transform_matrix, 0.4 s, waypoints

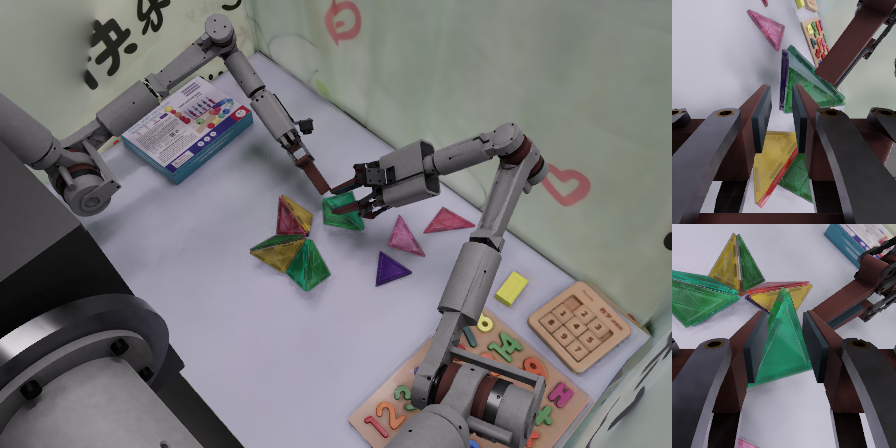R 465 4 97, -38 63 -67, 64 71 30, 29. L 480 66 70, -12 -89 -45, -45 -36 82, 17. Camera 55 -378 892, 39 37 -84, 68 -73 -1
right matrix: -0.667 0.639 -0.383 0.465 0.315 0.708 0.632 0.004 0.675 0.301 -0.674 0.097; gripper: 0.029
left matrix: 0.884 -0.452 -0.118 0.480 -0.300 -0.355 -0.885 0.066 0.358 0.818 -0.450 0.070; gripper: 0.017

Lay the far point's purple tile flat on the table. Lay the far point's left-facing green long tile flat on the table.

right matrix: -0.667 0.639 -0.383 0.464 0.315 0.708 0.632 0.003 0.675 0.301 -0.674 0.097; gripper: 0.007
left matrix: 0.846 -0.522 -0.112 0.477 -0.303 -0.298 -0.905 0.019 0.439 0.799 -0.411 0.051; gripper: 0.018
